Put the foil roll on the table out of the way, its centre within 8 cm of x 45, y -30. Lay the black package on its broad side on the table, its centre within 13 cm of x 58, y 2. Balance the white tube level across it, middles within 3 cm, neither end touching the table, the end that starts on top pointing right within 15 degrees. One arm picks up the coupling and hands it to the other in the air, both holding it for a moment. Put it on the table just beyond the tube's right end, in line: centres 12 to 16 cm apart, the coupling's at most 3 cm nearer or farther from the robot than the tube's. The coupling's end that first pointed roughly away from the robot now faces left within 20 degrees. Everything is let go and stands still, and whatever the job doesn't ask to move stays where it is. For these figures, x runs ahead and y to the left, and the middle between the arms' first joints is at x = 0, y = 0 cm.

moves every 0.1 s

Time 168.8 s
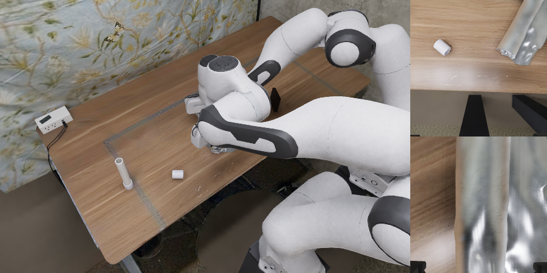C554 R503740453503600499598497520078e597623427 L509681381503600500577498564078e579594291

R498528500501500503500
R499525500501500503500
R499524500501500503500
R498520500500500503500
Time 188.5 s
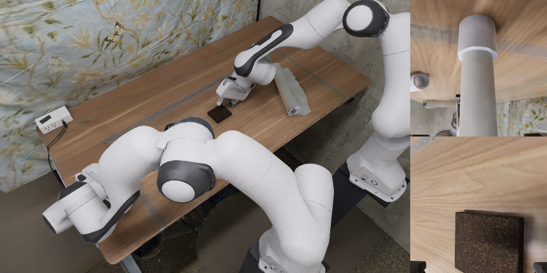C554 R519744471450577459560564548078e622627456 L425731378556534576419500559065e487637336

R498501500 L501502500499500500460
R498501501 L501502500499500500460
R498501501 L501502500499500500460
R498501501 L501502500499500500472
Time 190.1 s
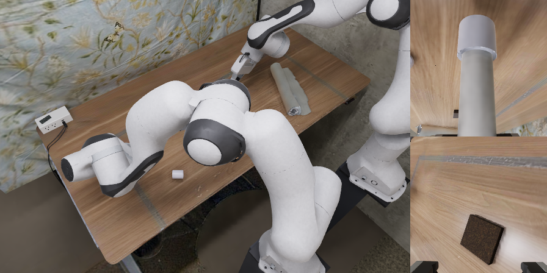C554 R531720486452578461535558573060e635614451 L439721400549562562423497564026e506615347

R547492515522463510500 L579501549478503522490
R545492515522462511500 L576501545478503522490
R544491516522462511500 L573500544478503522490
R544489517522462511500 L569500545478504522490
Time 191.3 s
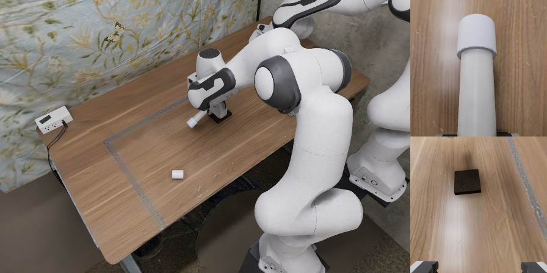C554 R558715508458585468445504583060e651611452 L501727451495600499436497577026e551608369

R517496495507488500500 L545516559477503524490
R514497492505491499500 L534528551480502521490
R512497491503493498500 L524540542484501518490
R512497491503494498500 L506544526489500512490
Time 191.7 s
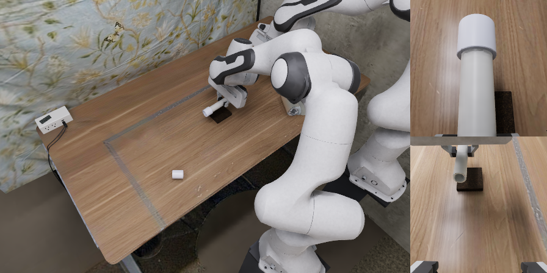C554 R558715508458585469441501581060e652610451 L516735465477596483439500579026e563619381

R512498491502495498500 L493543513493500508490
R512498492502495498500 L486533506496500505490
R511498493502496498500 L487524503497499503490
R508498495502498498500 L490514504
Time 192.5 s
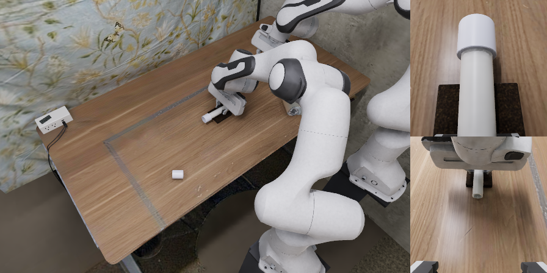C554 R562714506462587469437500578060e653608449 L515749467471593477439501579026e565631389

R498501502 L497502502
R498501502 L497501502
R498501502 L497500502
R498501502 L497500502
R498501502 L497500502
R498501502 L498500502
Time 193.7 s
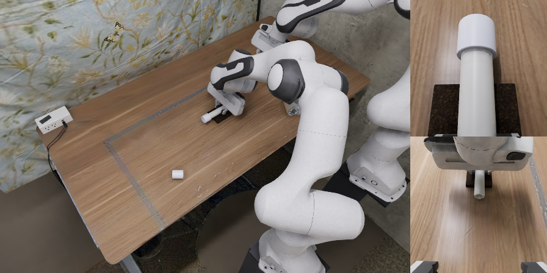C554 R562714506462587469437500578060e653608449 L514749468472593477438501579026e564632389

R498501502
R499501501
hold
hold
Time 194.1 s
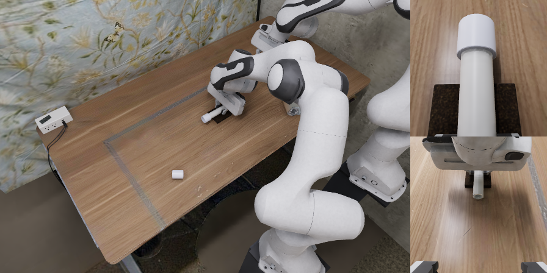C554 R562714506461587469438500578060e653608449 L514749468472593477438501579026e564632389

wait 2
L500500500500500500540
L500500500500500500540
L500500500500500500538
L500500500500500500516
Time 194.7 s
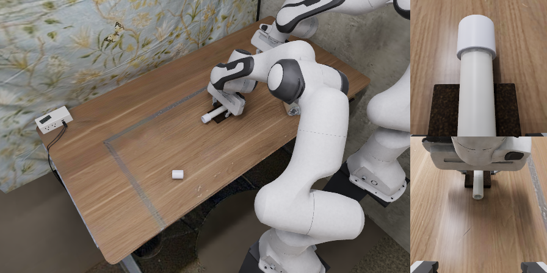C554 R561714506461587469438500578060e653608449 L514749468472593477438500579067e564632389

hold
hold
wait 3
L500490500
L500481500
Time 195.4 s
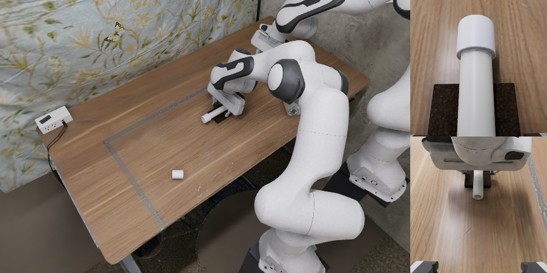C554 R561714506461587469438500578060e653608449 L514749468472593478438500579065e564631389

L500467499
L500455497
L493445481500503496500
L487440464501507492500
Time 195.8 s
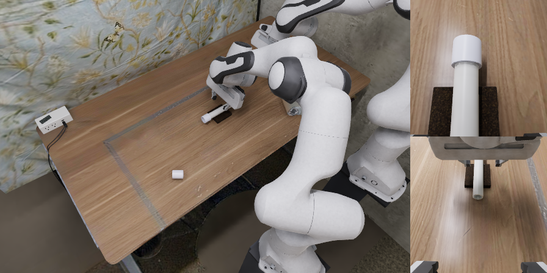C554 R561714506461587469438500578060e653608449 L512739470473594481439498579065e563626386

L476454439502512485500
L468469420503515480500
L464483409506517476500
L466492405508518474500
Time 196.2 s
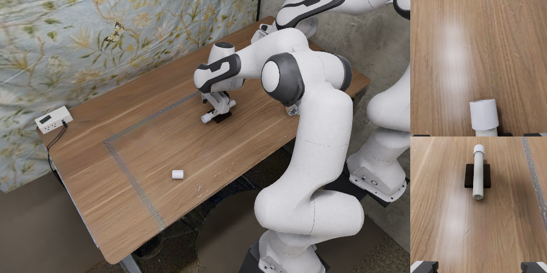C554 R561714506461587469438500578060e653608449 L499731453486598486450505586065e554613375

L470494406509519473500
L474494410510519474500
L475492414511519474500
L475492417511519475500
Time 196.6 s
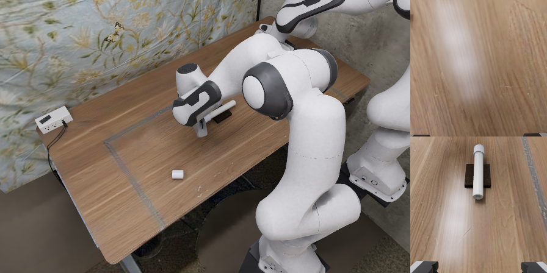C554 R561714506461587469438500578060e653608449 L487732430507599492464510593065e542605364

L475492418511520475500
L475492419510520475500
L475494422510520475500
L475495425511519475500
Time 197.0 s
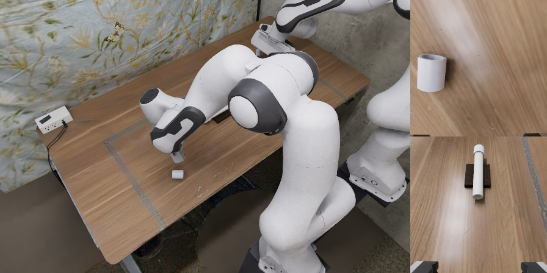C554 R561714506461587469438500578060e653608449 L473732401531595497486507599065e530603354

L480504439510516477500
L482512452509514480500
L490520473506510486500
L496526489504508491500
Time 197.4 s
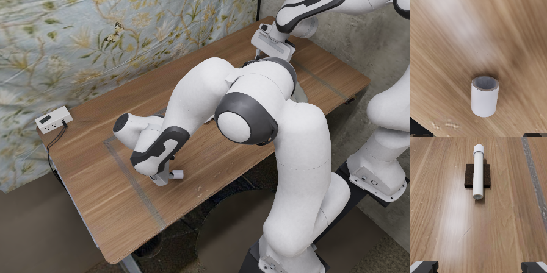C554 R561714506461587469438500578060e653608449 L467734385546589500497502600065e522605350

L502523501502505494500
L505518506502504495500
L505510506502503496500
L503504505502502497500
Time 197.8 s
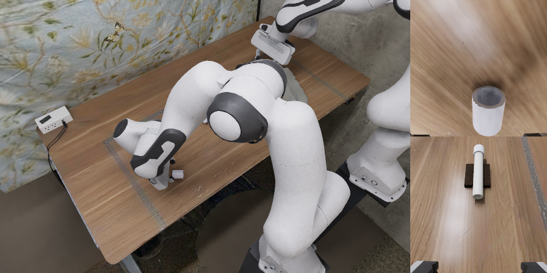C554 R561714506461587469438500578060e653608449 L467740385548588498500502600065e519608353

L502500503503501497500
L503498503503501497500
L503498502503501497500
L504499501502501497500
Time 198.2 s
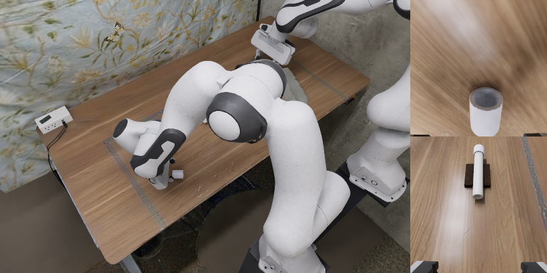C554 R561714506461587469438500578060e653608449 L467740385548588499500501600065e519609354

L504499501502501497500
L503499500
hold
hold
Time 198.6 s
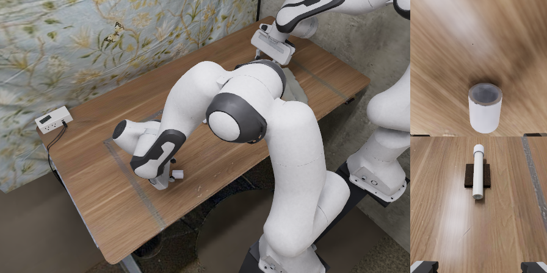C554 R561714506461587469438500578060e653608449 L468740385550587499501500600065e519609354

hold
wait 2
L500508503
L500515505
L499521505
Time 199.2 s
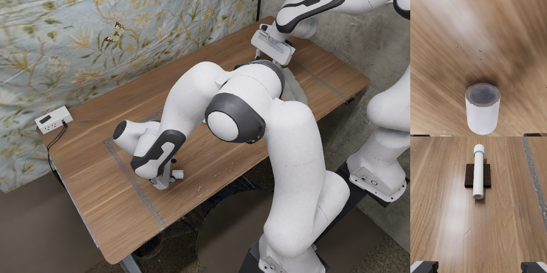C554 R561714506461587469438500578060e653608449 L468741386551586500501500600065e518610354

L498524504
L497525502
L495524501
L495520501500499503500
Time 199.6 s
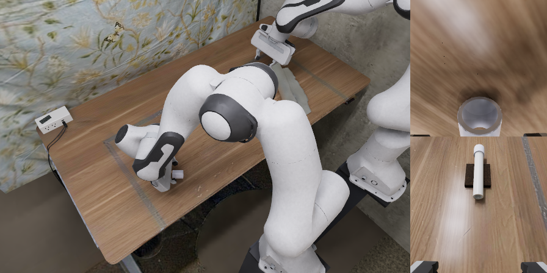C554 R561714506461587469438500578060e653608449 L469747387553585499501500600065e515613357

L495516501500499503500
L495511501500500503500
L495506500500500503500
L495504500500500503500
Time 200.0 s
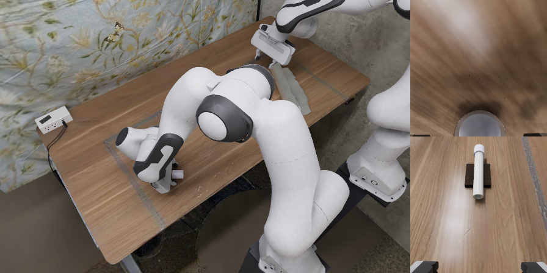C554 R561714506461587469438500578060e653608449 L469750387553585499501500600065e514615358

L496503500500500504500
L497502500500500503500
L497502500500500503500
L498502500
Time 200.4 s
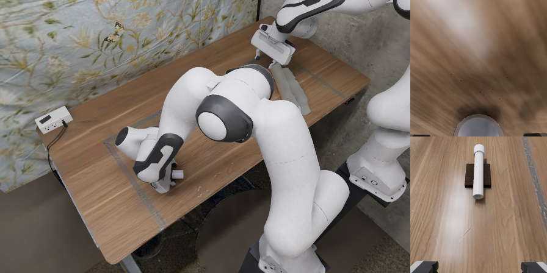C554 R562714506461587469438500578060e653608449 L468750387551586499501500600065e514615358

L499502499
L501501499500500501460
L502501499500500501460
L502500499500500500460
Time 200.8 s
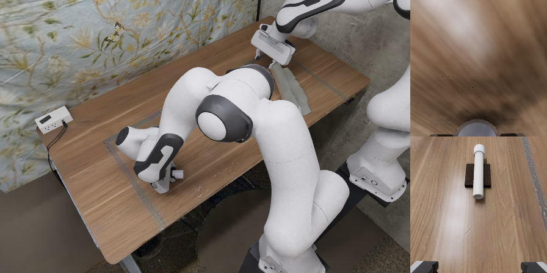C554 R562714506461587469438500578060e653608449 L467751387550586500501500600033e514615358

L502499499500500500468
L502499499500500500468
L502499499500500500468
L502487499
L502475499
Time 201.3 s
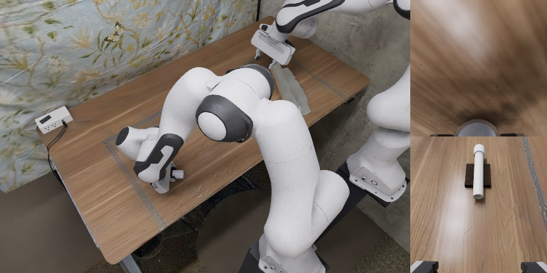C554 R562714506461587469438500578060e653608449 L467750387550586500501500600033e514615358

L505454504500499500490
L508435508
L521429524499495500490
L533431537498492499490
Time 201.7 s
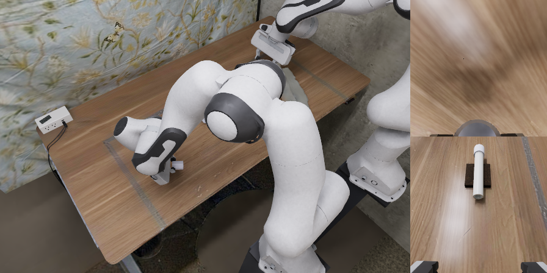C554 R562714506461587469438500578060e653608449 L468737392549587504497497600033e520608354

L547451551497489499490
L556470560497488498490
L559486566497486498490
L556496568497485499490
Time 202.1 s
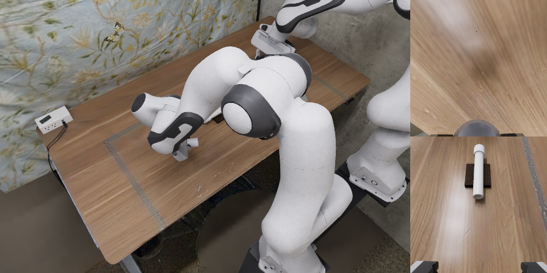C554 R562714506461587469438500578060e653608449 L484728411550586508487498599033e529603353

L553500569498484500490
L551500569498484500490
L549500570498484500490
L547501571498484499490
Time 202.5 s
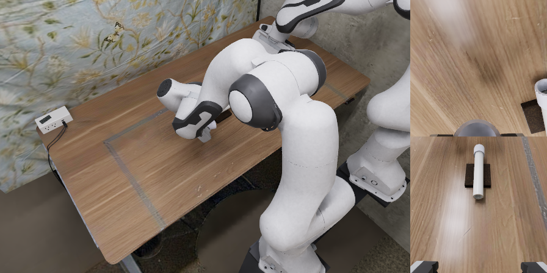C554 R562714506461587469438500578060e653608449 L501728432548587515472499596033e534603358

L546502574499484499490
L545502577499484499490
L545503579499484499490
L545504581499484499490
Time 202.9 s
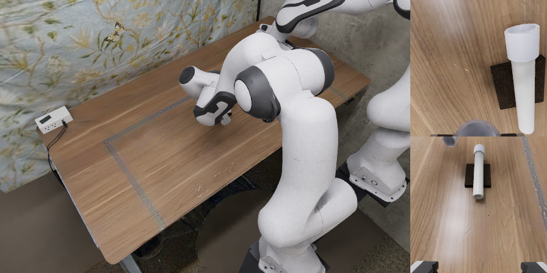C554 R562714506461587469438500578060e653608449 L515728449545587521459499591033e538605363

R492503494 L545504582499484499490
R484507487 L546505583499484499490
R475511479 L541505576499486499490
R468514475 L537505570499487498490
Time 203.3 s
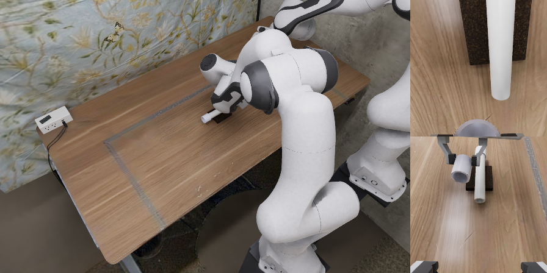C554 R558715502462587469437501578060e651608449 L531729472541587527445499584033e544612372

R469514477 L526505557500489498490
R473513482 L518504546500491498490
R480512490 L510503534500494499490
R486510496 L507501526500496499490
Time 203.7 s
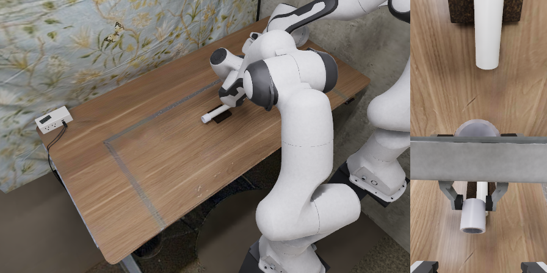C554 R551717496463588469437501578060e647608449 L538730483539587530439500579033e546616378

R491509500 L504500519500497499490
R493508502 L502499515
R494507503 L502499512
R494506502 L502499511
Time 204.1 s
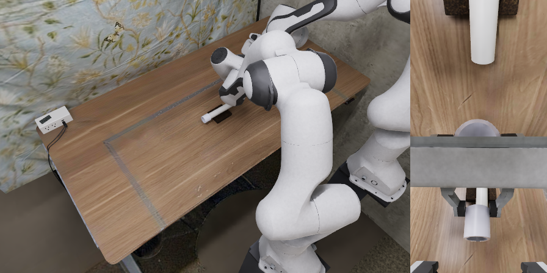C554 R551718495463588469437501578060e647609449 L538730484539587531438500579033e546618379

R494506502 L502499511
R494506502 L502499510
R494505502 L502499509
R495504502 L501500506
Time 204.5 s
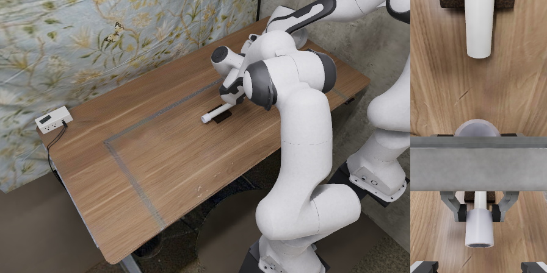C554 R550719495462587469438500578060e647610450 L538730487539586532437499578033e547618379

R497501502 L500500503
R498499503
R499498503
R499498502 L500499498
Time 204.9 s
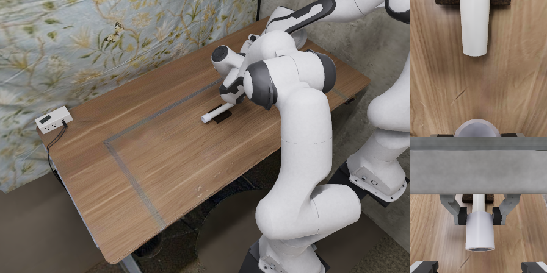C554 R549720496461587469438500578060e647610451 L538730488538587532437499578033e547619380

L500499498
L501499498
L501499498
L501499498
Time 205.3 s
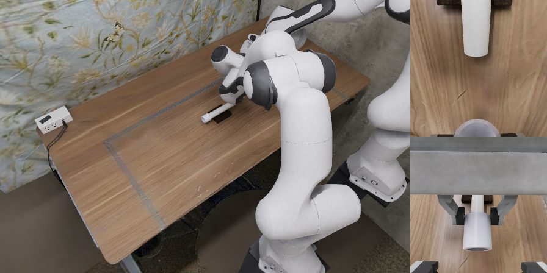C554 R549719496461587470438500578060e647610451 L538730487539587531437500578033e547619380

hold
hold
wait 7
R498507498
R496514496
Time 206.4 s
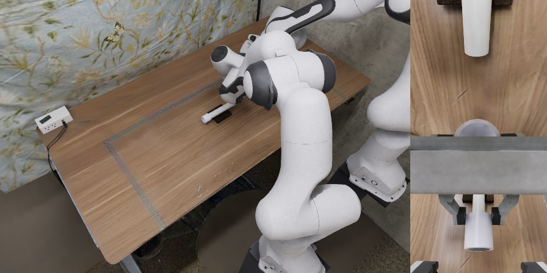C554 R549720496462587469437500578060e647611451 L538730487539586531437500578033e547619380

R493520494500499501500
R490523493
R488522494
R488520495
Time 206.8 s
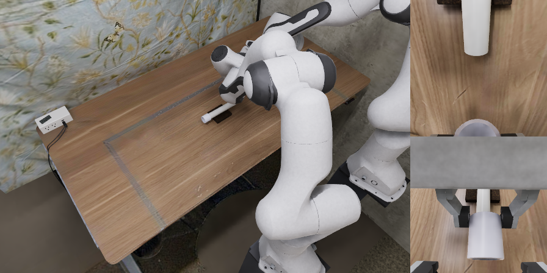C554 R548725493463587467436502577060e645613453 L538730487539586531437500578033e547619380

R488518496
R488516497
R490513499
R491510500
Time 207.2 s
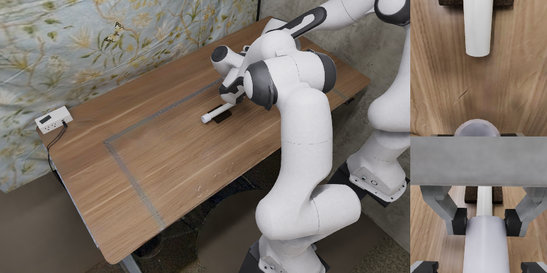C554 R545730490463587467436502577060e643616455 L538730487539587531437500578033e547619380

R493506502
R495504503
R496502504
R496501504
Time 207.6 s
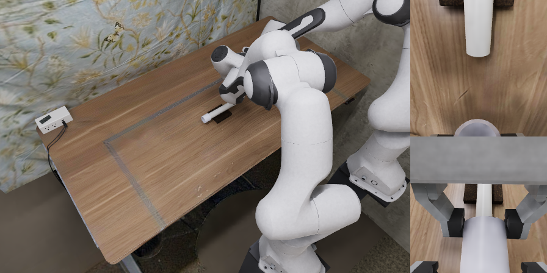C554 R545731490462586467436502577060e642617456 L538730487539587531437500578033e547619380

R496501503
R496501503
R497501502501501501460
R499501501501501500460
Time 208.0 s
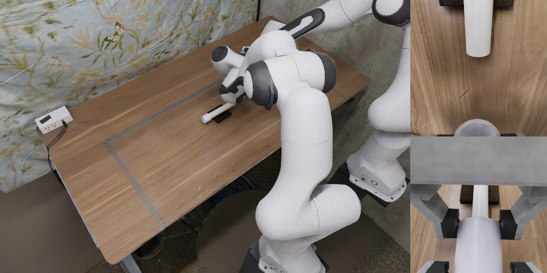C554 R544731491461586468437500577039e642617456 L538730487539587531437500578033e547619380

R500501501500500500460
R500500501500500500468
R500500501500500500468
R500500501500500500468
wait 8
L500500501500500500534
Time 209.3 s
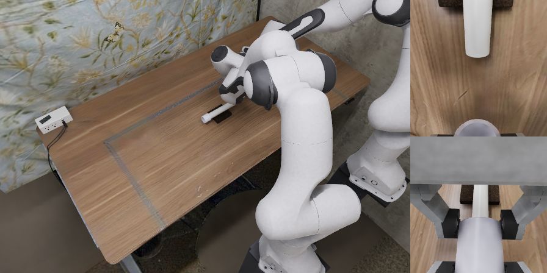C554 R544731491461587468437500577033e642617456 L538730487539587531437500578033e547619380

L500500501500500500534
L500500501500500500533
L499500500500500500512
R500500496 L498500500
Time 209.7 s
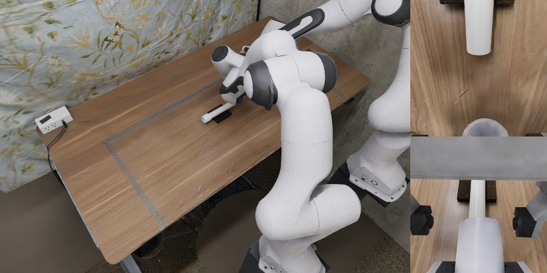C554 R544732492461587469437500578033e642618457 L539730487539586531438500578066e547619380

R500499496 L498500500
R500499496 L498500500
R501499497 L498500500
R501499497
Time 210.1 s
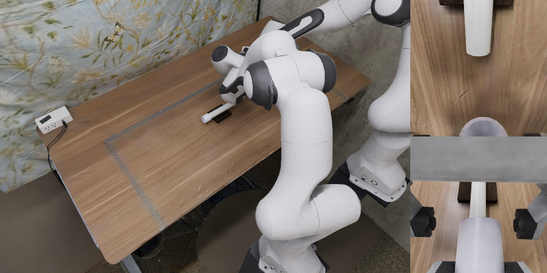C554 R543732492461587468437500578033e642618457 L539730487539587531438500578065e547619380

R502499498 L493493496
R502499498 L489486492
R501509498 L482477484500500500513
R500520499 L478471477500500500513
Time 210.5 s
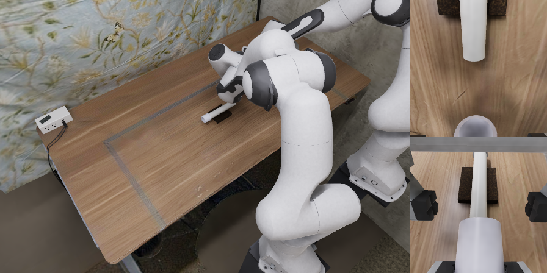C554 R543732491461587468437500577033e642618457 L535727486539586532437500578074e546617378

R498532500 L472463466499500500507
R497542502501501500490 L468457457
R495542504 L469457455
R494539505 L472459455
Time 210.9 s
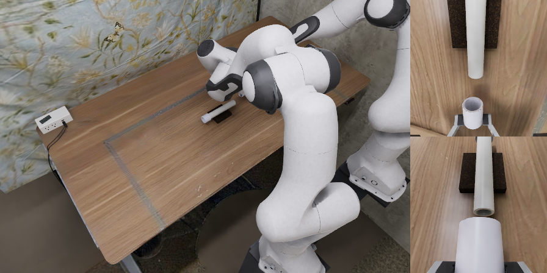C554 R544742490462587467437502578033e640623460 L524715476539587531437500578078e544609369

R494531507 L481468463
R495526508 L488477471
R496519509 L495486480
R496515509 L498492486
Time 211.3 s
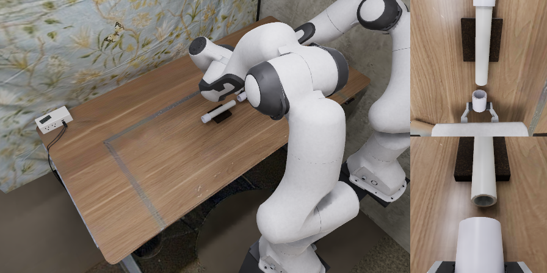C554 R544749490462586467438502578033e638628463 L519708469539587531437501578078e544603362

R496512508 L500496491
R496510507 L501498494
R497508507 L501499496
R497506507 L500499497
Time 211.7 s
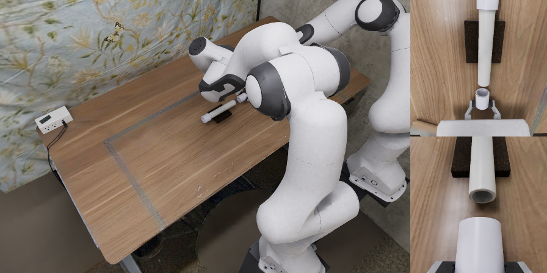C554 R543751490462586467438502578033e638629464 L519708467539587531437501578078e544602361

R498505507502499501534 L500499498
R498504507502499501534 L500498498
R498504507502499501533 L500498498
R498504506502499501512 L500499499
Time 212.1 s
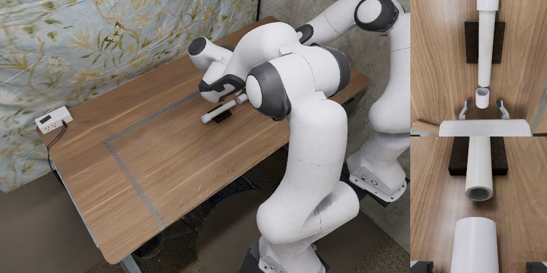C554 R543751491462587468438502578068e637630464 L519707467539587531437501578078e544602361

R498503503 L501499499
R499502501
hold
hold
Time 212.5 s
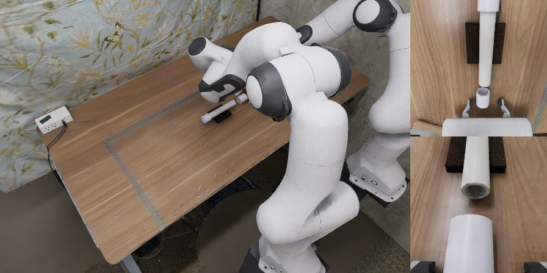C554 R543752492461587468437500578065e637631464 L519707467539587531437501578078e544602360

hold
R504492503
R508484506
R512473509500500500513
R517464510500500500513
R523446511499500499507
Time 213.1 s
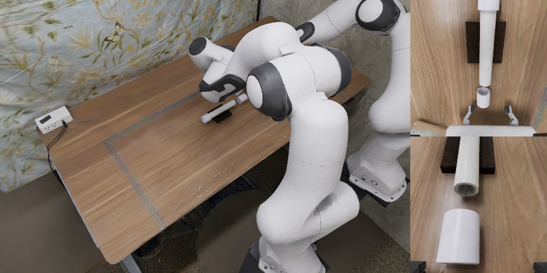C554 R544748496460587470438498579078e639628463 L519707467539587531438501578078e544602360

R529433511
R533429509498499498500
R534430506498499498500
R530444500498499498500
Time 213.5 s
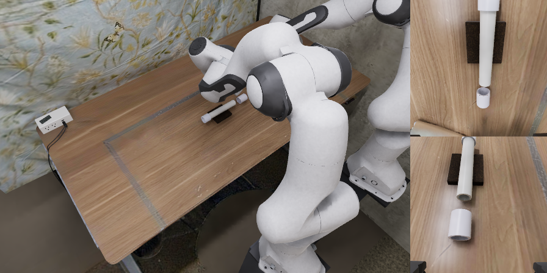C554 R550730503459587471438497578078e646619459 L519707467539587531438501578078e544602360

R525457495497499498500
R519471490497499498500
R514481488497499498500
R511488487497499499500
